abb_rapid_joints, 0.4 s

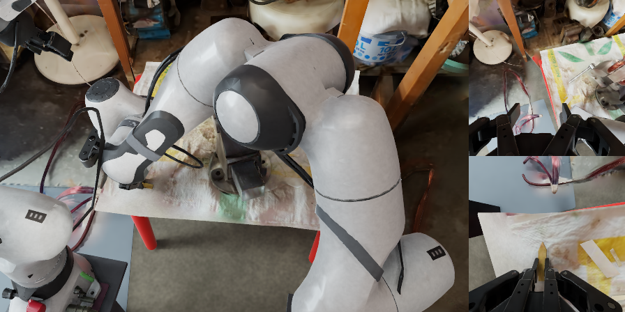R joints 37 34 25 -116 -24 143 -12, 284 211 13, -1 -3 -100, 100 -3 -1, 13. L joints 0 -53 15 -160 0 132 19, 379 366 348, 43 -13 -89, -16 -99 7, 74. Camera -225 -139 993, 54 11 -83, 19 -98 0
T_ROB_R: MoveAbsJ [36.5,34.4,24.5,-115.6,-24.1,143.3,-11.9], vmax, fine, tool0;
T_ROB_R: g_MoveTo 13.0;
T_ROB_L: MoveAbsJ [-0.2,-53.2,15.0,-160.0,-0.2,131.6,19.0], vmax, fine, tool0;
T_ROB_L: g_MoveTo 73.6;

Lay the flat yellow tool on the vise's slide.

T_ROB_R: MoveAbsJ [35.2,30.1,25.7,-119.5,-22.1,144.6,-9.6], vmax, fine, tool0;
T_ROB_R: g_MoveTo 0.0;
T_ROB_L: MoveAbsJ [-6.3,-44.3,22.2,-156.1,-3.6,133.5,26.7], vmax, fine, tool0;
T_ROB_L: g_MoveTo 55.3;
